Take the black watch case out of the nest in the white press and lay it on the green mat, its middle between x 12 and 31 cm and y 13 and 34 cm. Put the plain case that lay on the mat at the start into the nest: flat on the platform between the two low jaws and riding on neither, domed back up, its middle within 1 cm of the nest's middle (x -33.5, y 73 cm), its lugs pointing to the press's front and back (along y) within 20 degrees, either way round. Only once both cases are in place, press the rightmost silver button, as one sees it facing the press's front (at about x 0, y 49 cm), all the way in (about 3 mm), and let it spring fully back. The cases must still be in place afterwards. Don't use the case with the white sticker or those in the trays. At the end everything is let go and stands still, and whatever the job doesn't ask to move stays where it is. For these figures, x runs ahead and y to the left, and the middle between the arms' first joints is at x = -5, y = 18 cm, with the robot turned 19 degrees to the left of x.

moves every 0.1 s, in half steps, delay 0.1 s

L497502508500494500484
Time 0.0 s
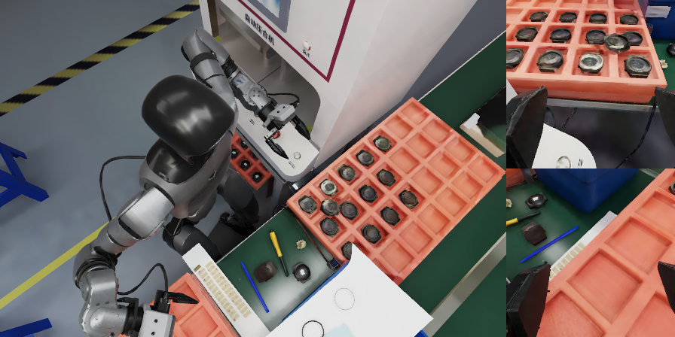C567 R470681240581558491488502401080e413677272 L532688344567531432429501430080e469646395

L494502518499488498484
L487504531499478498492
L482506540498472496500
L478508551498464496500
L475508554498462496500e453494470
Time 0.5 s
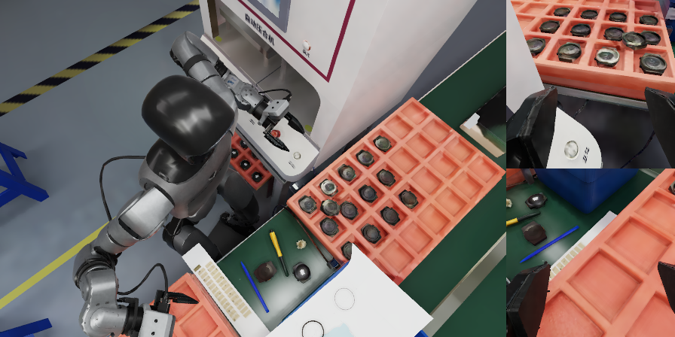C567 R470681240581558491488502401080e413677272 L530688350578529444441501419065e462646392

L472510557498460496500e456490468
L471508560497460497500
L472506566498458496500
L470506569498458496500
L469506570498460496500
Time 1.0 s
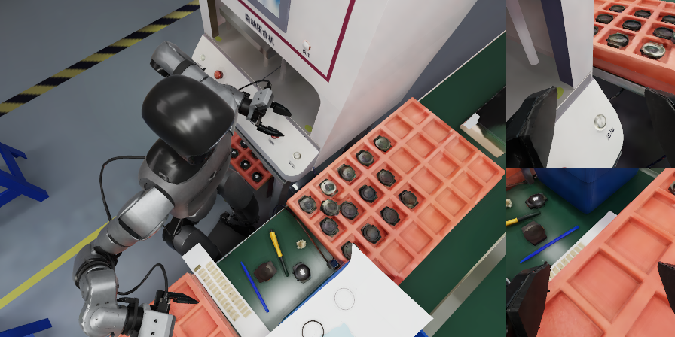C567 R470681240581558491488502401080e413677272 L525690364593525472471501404065e452646384

L468506572499462498500
L466504575499462498500
L468500579499462498500
L468498579499464498500
L468498579499466498500
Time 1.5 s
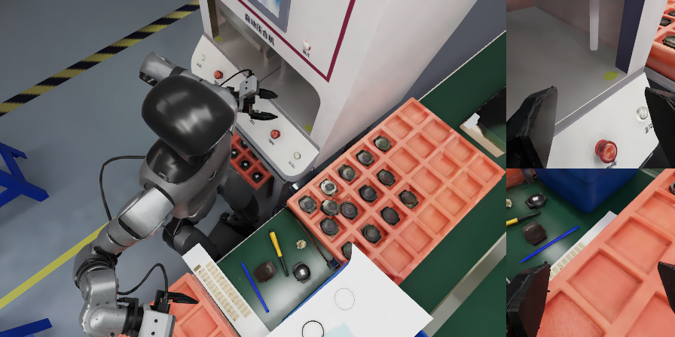C567 R470681240581558491488502401080e413677272 L519690380598521501501501400065e446647377

L469498580501466497500
L468496583502466499500
L470494584502468499500
L470492584502468499500
L469492585502470499500
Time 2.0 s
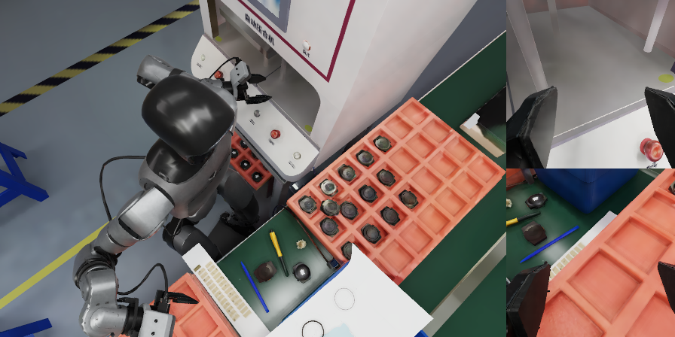C567 R470681240581558491488502401080e413677272 L514690395596519522523500403065e445646375

L469492585504470500500
L469492587504472500500
L473492585504472500500
L475492584503474501500
L476492577503478501500
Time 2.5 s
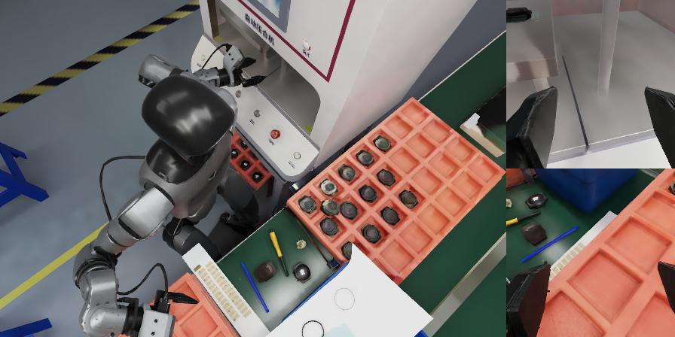C567 R470681240581558491488502401080e413677272 L508689414588518544545499411065e445647377

L480494561503484501500
L483494553503486501500
L484492546503488503500
L486492543503488503500
L487492536503490503500
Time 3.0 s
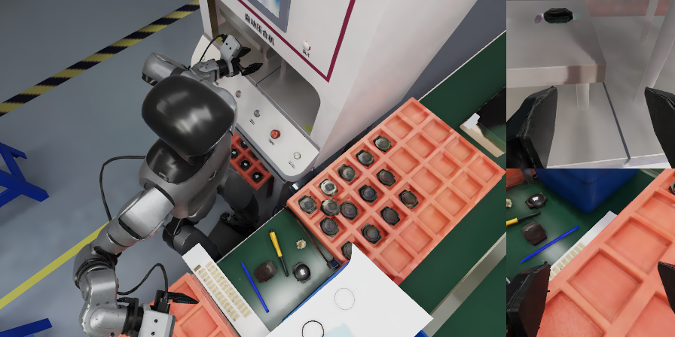C567 R470681240581558491488502401080e413677272 L505688425583518554555498416065e447648379

L490492528503492503500
L491492525503494503500
L491492525503494503500
L491492525505494502500
L491492525505494502500
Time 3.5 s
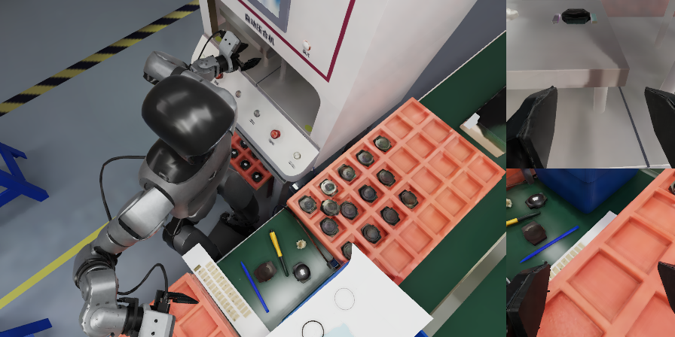C567 R470681240581558491488502401080e413677272 L504688429580518558559498419065e447648380

L492492523503494503500
L493490518
L495490513
L494490511
L495490509
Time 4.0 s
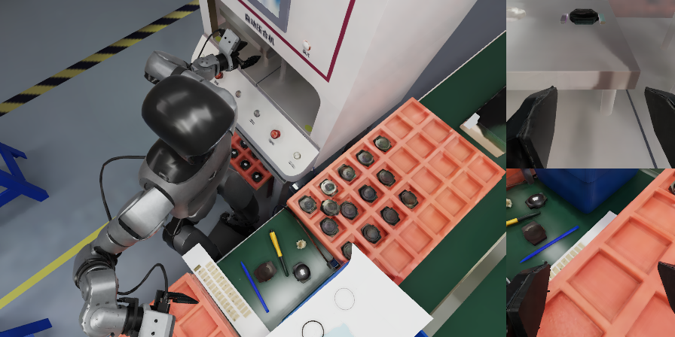C567 R470681240581558491488502401080e413677272 L504689431578518559561498421065e448648380

L495490509
L495490509
L497492508
L498496505
L497498503
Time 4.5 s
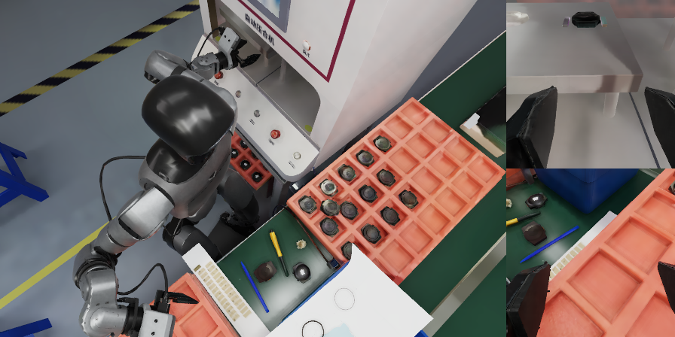C567 R470681240581558491488502401080e413677272 L503688432578518560561500421065e448647380

hold
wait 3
L508496510
L514494518497498503500
L525492529495498504500
L530490535494496507500
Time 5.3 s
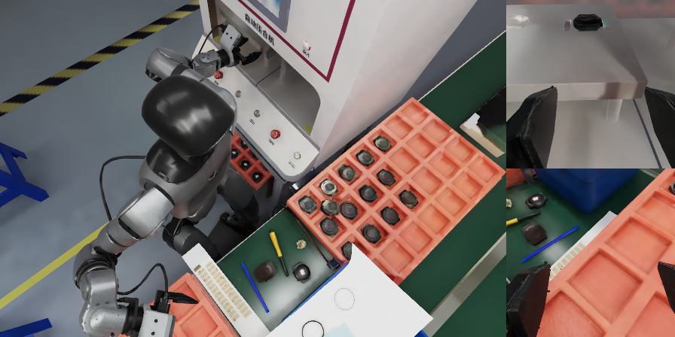C567 R470681240581558491488502401080e413677272 L504687434578519560561501421065e449647381

L536492539497496503500
L535492542
L537494541
L538496538
L538498538e519526518
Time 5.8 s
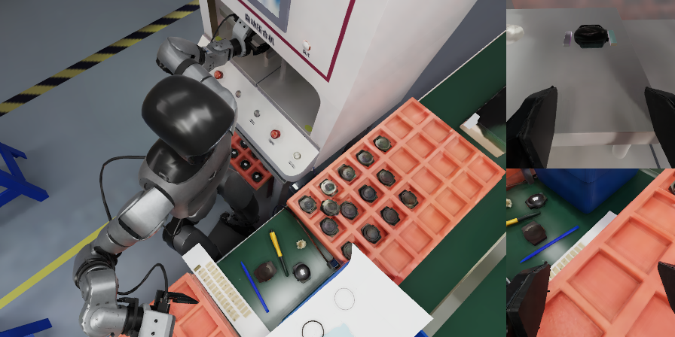C567 R470681240581558491488502401080e413677272 L514685442577523560561501421065e456646388

L539498540e518530516
L540496539
L542496539
L542496539
L539496540e530532515
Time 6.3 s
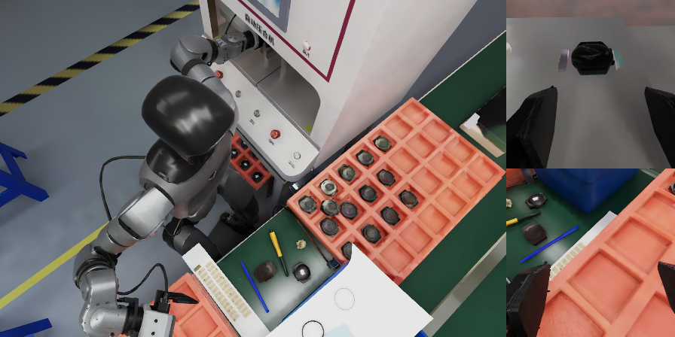C567 R470681240581558491488502401080e413677272 L523686450577523560562501421065e462650392

L538496538e531534513
L535496537
L524496527
L520498522
L521500519
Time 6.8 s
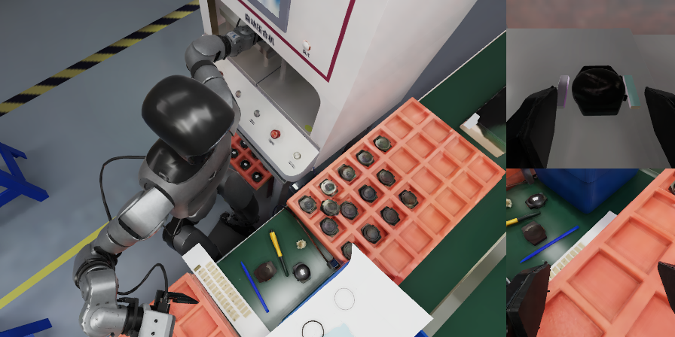C567 R470681240581558491488502401080e413677272 L531686457576523561563500422065e470656396

L525500518
L520500516e521522504
L516502513498500501500e518522501
L515500511
L514502512
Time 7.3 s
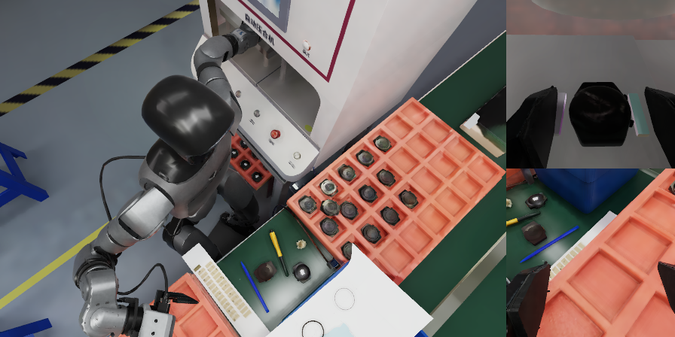C567 R470681240581558491488502401080e413677272 L535686461576523561563499423065e475659397

L517502510
L516502508
L510504502
L506504500
L507504495
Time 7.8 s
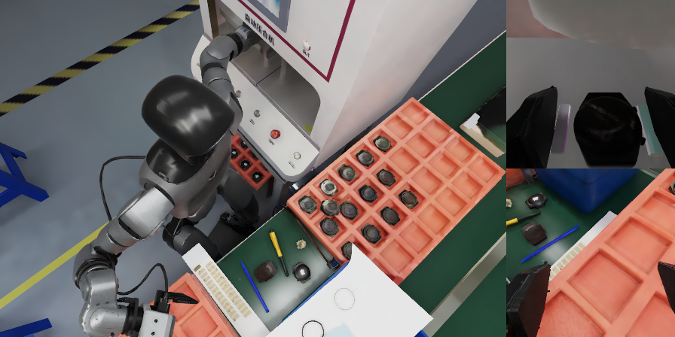C567 R470681240581558491488502401080e413677272 L536686463575523562564500423065e478660397

L507504495
L508504494
L508502494
L507502497
L506502498
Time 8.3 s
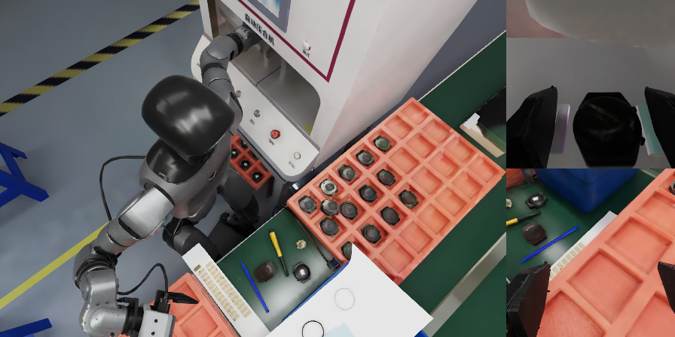C567 R470681240581558491488502401080e413677272 L537686463575523562563500423065e478660397

L504502498
hold
hold
L501502497499500503474
L501502497499500503474
